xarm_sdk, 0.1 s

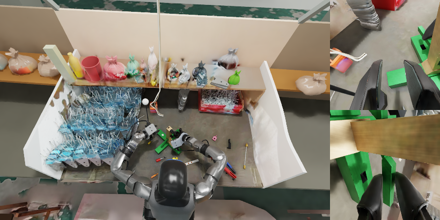R 380 2 76, 52 63 -58, 44 38 81, 15. L 378 115 136, 66 -63 -41, -75 -60 -29, 27. Camera -134 31 1120, 56 4 -83, 7 -100 1
right.set_servo_cartesian([380.4, 1.9, 76.0, 125.3, -4.5, 137.3])
right.set_gripper_position(151)
left.set_servo_cartesian([378.3, 114.8, 136.3, -144.5, -60.0, -83.1])
left.set_gripper_position(282)

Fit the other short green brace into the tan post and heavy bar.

right.set_servo_cartesian([381.7, -0.2, 76.3, 125.2, -5.8, 136.4])
right.set_gripper_position(0)
left.set_servo_cartesian([378.3, 114.8, 136.2, -144.5, -60.1, -83.1])
left.set_gripper_position(293)
